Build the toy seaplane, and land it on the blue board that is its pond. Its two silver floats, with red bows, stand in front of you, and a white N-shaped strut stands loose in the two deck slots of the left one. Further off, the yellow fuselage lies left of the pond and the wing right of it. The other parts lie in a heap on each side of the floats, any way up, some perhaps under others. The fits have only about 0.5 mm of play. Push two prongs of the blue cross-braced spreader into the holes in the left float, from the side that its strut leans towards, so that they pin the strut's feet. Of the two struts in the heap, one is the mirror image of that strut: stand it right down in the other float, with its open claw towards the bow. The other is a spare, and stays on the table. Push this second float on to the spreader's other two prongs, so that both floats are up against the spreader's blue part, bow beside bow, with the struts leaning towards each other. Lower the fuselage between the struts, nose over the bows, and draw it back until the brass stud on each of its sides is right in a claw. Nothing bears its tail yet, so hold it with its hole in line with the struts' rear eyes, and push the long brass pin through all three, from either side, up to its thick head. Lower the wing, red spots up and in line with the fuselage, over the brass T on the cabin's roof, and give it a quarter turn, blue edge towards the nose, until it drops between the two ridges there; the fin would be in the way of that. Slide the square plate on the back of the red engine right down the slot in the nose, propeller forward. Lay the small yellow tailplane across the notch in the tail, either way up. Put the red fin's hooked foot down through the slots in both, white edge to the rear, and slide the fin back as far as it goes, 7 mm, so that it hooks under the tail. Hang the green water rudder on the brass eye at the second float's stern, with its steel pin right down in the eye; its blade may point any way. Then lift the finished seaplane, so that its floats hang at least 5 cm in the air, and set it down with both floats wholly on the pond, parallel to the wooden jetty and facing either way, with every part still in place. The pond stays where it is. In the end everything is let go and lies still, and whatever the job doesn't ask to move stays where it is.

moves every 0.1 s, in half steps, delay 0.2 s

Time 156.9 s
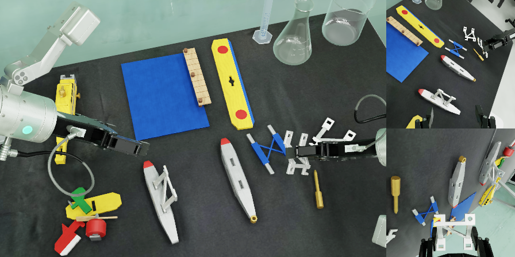C558 R542678347426562528432432471055e636599278 L476650338563574525571459442071e404615250

R482480499500518524490 L546464517492482480500
R487490495499514516490 L535476511494488487500
R487492493499512518490 L541474510493490484500
R482482499500518524490 L550468515490484478500e502482513
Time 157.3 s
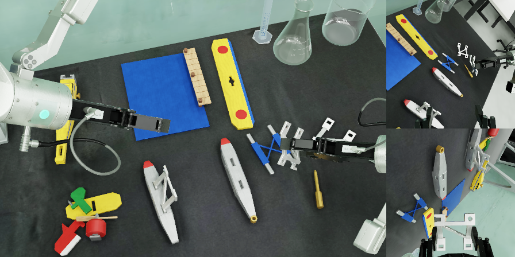C558 R539675348422551536440424477055e637600276 L482644341568568528571449452071e405614252

R489492494499514516490 L540476514495488483500e495470507
R485492491499512518490 L532482512494488489500
R482484497499518526490 L550474515489484482500
R485494493497512518490 L541482508492492486500
